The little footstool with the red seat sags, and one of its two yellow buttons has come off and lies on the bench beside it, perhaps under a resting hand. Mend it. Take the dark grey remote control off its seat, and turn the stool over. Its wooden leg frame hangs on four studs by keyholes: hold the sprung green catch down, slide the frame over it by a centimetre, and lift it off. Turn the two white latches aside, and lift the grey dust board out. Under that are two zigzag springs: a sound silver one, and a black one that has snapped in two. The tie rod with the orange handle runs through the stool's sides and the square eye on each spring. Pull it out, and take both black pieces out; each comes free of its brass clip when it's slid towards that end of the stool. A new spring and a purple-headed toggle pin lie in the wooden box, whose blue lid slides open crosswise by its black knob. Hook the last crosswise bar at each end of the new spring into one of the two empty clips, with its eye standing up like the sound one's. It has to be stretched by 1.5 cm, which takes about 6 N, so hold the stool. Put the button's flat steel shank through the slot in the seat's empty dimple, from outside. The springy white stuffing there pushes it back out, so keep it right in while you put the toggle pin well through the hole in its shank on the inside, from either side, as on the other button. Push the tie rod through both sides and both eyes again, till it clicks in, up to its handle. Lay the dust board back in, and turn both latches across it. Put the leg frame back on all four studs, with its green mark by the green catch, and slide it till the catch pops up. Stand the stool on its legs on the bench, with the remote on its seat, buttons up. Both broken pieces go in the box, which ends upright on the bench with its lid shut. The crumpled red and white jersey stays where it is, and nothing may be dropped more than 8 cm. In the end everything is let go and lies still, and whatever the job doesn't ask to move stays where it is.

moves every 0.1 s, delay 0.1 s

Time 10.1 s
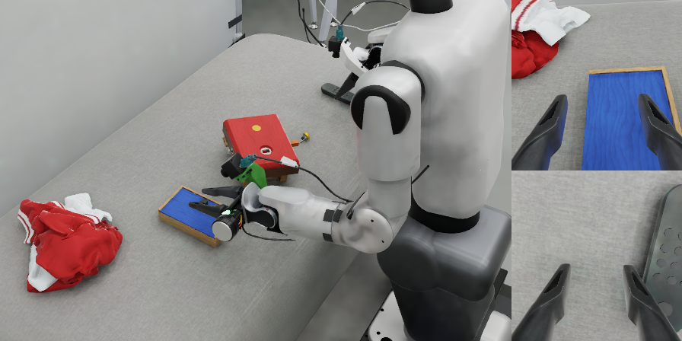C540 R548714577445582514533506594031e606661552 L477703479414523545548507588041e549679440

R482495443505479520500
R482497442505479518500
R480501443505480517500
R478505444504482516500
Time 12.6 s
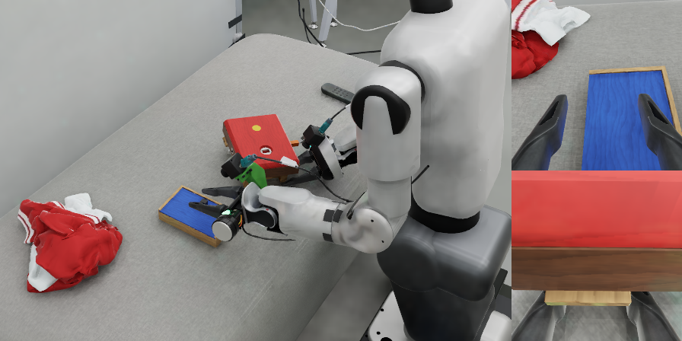C540 R515724516409535477472489595031e585679527 L477703479414523545548507588041e549679440

R500500499500499500469
R500500500500500500485
R500500500500500500487
R500500500500500500487
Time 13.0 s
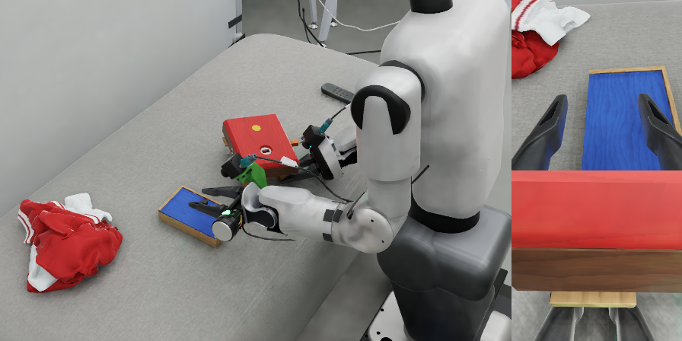C540 R515724516409535477471489595014e585679527 L477703479414523545548507588041e549679440

R500500500500500500487
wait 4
R500493499 L503500500501501499488
R501486499 L506499500502503497488
R501477494492505497490 L511499499504505495494
R501472491485509492490 L514499499506506494500
R500469486479511489490 L520499498508508491500e508495480
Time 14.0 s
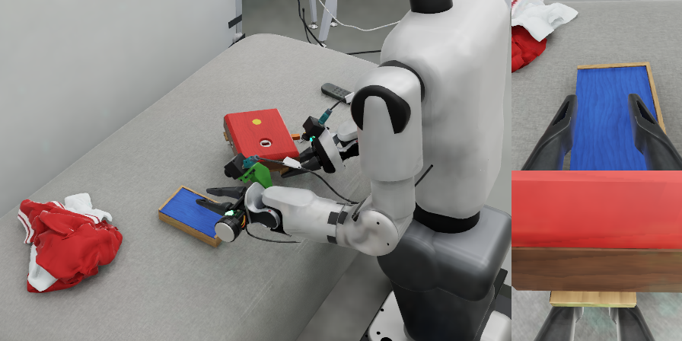C540 R515717514411539478475498597014e590679527 L480702479418525551553500585030e551679438

R499469485475513486490 L525498498510510489500e509494477
R497468484474514486490 L528498498510512489500
R496468486474515486490 L528498498510512489500
R494469489474515486490 L528498497510512488500
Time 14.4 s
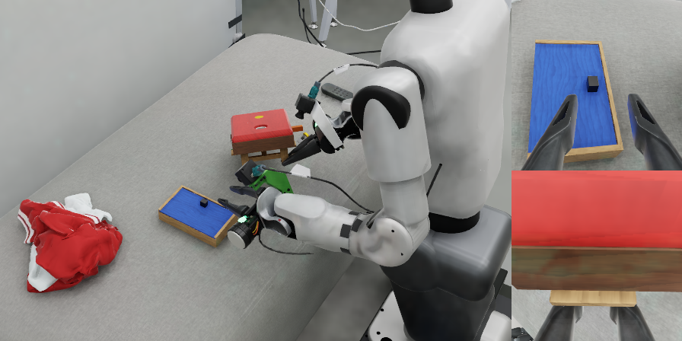C540 R515705508417551479499536593014e594679521 L491701479431527567564478574030e555677430

R493470491474514486490 L528497498511512488500
R493473493477512488490 L527497498510512489500
R492476496480511490490 L526497499510512489500
R491476497478512489490e479499495 L524497502511512488500
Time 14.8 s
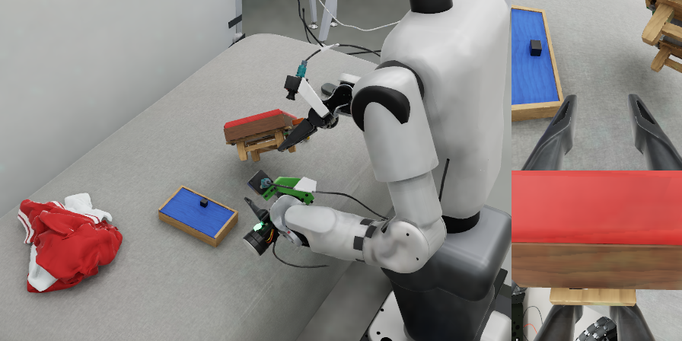C540 R513694504425561475527564572014e589680513 L503699479450525583570455556030e559673424

R490473498476514488490e475497494 L523498504511512488500
R490476503476510491490 L520499508510512488500
R494487503486504498490 L510500506505507493500e488498491
R498496501497501500490 L501500502e490498493
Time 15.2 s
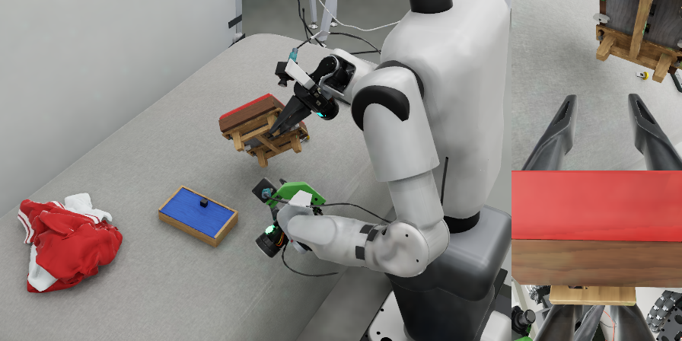C540 R510686504430563465548577543014e581679510 L511698481468518593568436536030e558672421

hold
hold
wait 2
R494493508482502502490 L504499515507507493500
R494493508482502502490 L504499514507507493500
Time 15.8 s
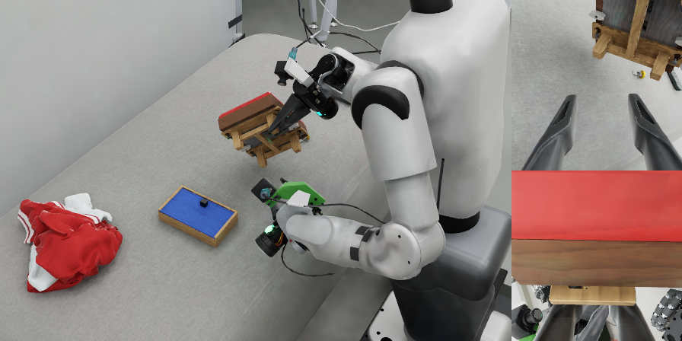C540 R509685504430560461547580537014e580678509 L512698482472517594567433532030e556672419

R497499505497502501490 L500499505502502499500
Le496499497
Le496499497
hold
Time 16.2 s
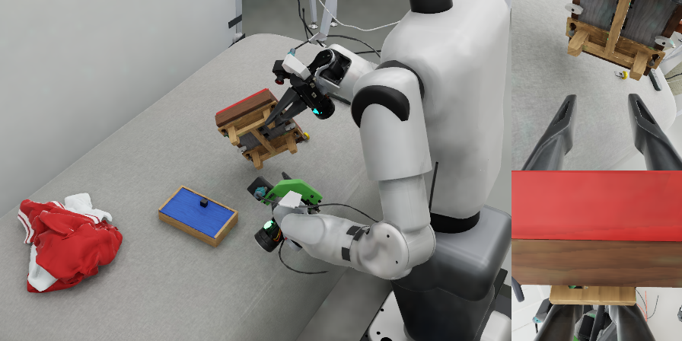C540 R508684506428555457547583529014e579678510 L512698485476514596566430527030e553673420

hold
hold
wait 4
R504496506496498503490 L499500504500500504500
R507492511492497507490 L498500509501500509500
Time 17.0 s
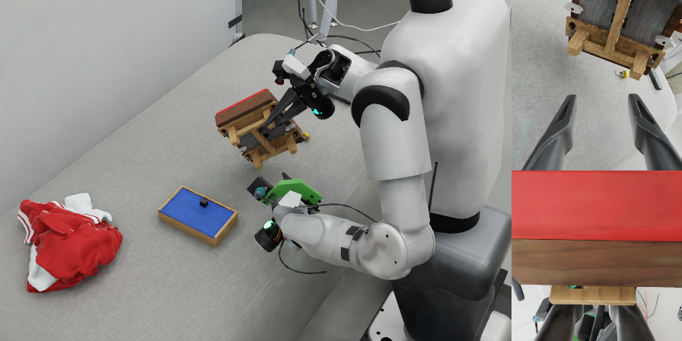C540 R509683506428554455545584528014e579678510 L512698485476514596567431527030e552673421

R512488521487498513490 L496499519503500518500
R516484525482496517490 L493499527503499525500e487510519
R518484528481496518490e515503519 L492498532504499528500e481510522
R518484528482496518490e514503523 L493498533504500530500
